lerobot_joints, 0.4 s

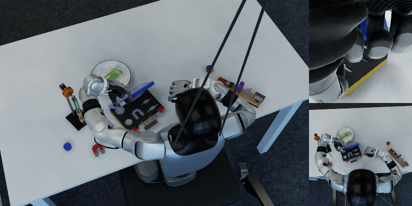R joints -21 -43 28 -15 -37 -26 43, 251 -46 86, -34 25 -91, 46 89 7, 0, tips -42 85 123, -38 98 123, -32 75 77, -47 78 73, -57 80 60. L joints -53 54 -44 45 -25 -66 -86, 265 172 155, -59 -5 -80, 37 -91 -21, 36, tips 12 73 133, 10 122 131, 14 82 77, 29 84 75, 42 84 66. Camera -418 243 1305, 49 -14 -86, -28 -96 0
{"right_j1.pos": -20.7, "right_j2.pos": -43.0, "right_j3.pos": 28.3, "right_j4.pos": -14.8, "right_j5.pos": -36.8, "right_j6.pos": -26.3, "right_j7.pos": 43.3, "right_grip.pos": 0, "right_thumb_x.pos": -42.1, "right_thumb_y.pos": 84.9, "right_thumb_z.pos": 122.6, "right_index_x.pos": -38.1, "right_index_y.pos": 98.4, "right_index_z.pos": 122.5, "right_middle_x.pos": -32.5, "right_middle_y.pos": 75.1, "right_middle_z.pos": 77.3, "right_ring_x.pos": -47.2, "right_ring_y.pos": 77.9, "right_ring_z.pos": 73.0, "right_little_x.pos": -56.9, "right_little_y.pos": 80.5, "right_little_z.pos": 59.7, "left_j1.pos": -52.7, "left_j2.pos": 54.0, "left_j3.pos": -43.8, "left_j4.pos": 44.8, "left_j5.pos": -25.4, "left_j6.pos": -65.8, "left_j7.pos": -85.9, "left_grip.pos": 42, "left_thumb_x.pos": 12.2, "left_thumb_y.pos": 73.1, "left_thumb_z.pos": 132.7, "left_index_x.pos": 10.2, "left_index_y.pos": 122.1, "left_index_z.pos": 131.1, "left_middle_x.pos": 13.9, "left_middle_y.pos": 81.8, "left_middle_z.pos": 76.6, "left_ring_x.pos": 29.1, "left_ring_y.pos": 83.9, "left_ring_z.pos": 74.7, "left_little_x.pos": 42.4, "left_little_y.pos": 84.4, "left_little_z.pos": 66.2}

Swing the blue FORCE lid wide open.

{"right_j1.pos": -20.7, "right_j2.pos": -43.0, "right_j3.pos": 28.3, "right_j4.pos": -14.8, "right_j5.pos": -36.8, "right_j6.pos": -26.3, "right_j7.pos": 43.3, "right_grip.pos": 0, "right_thumb_x.pos": -42.1, "right_thumb_y.pos": 84.8, "right_thumb_z.pos": 122.6, "right_index_x.pos": -38.0, "right_index_y.pos": 98.1, "right_index_z.pos": 122.4, "right_middle_x.pos": -32.5, "right_middle_y.pos": 75.1, "right_middle_z.pos": 77.3, "right_ring_x.pos": -47.2, "right_ring_y.pos": 77.9, "right_ring_z.pos": 73.0, "right_little_x.pos": -56.9, "right_little_y.pos": 80.5, "right_little_z.pos": 59.7, "left_j1.pos": -53.3, "left_j2.pos": 53.8, "left_j3.pos": -43.6, "left_j4.pos": 45.3, "left_j5.pos": -25.8, "left_j6.pos": -66.3, "left_j7.pos": -85.0, "left_grip.pos": 47, "left_thumb_x.pos": 12.4, "left_thumb_y.pos": 73.8, "left_thumb_z.pos": 132.5, "left_index_x.pos": 10.2, "left_index_y.pos": 122.0, "left_index_z.pos": 131.1, "left_middle_x.pos": 14.0, "left_middle_y.pos": 81.8, "left_middle_z.pos": 76.6, "left_ring_x.pos": 29.1, "left_ring_y.pos": 83.9, "left_ring_z.pos": 74.7, "left_little_x.pos": 42.4, "left_little_y.pos": 84.4, "left_little_z.pos": 66.2}
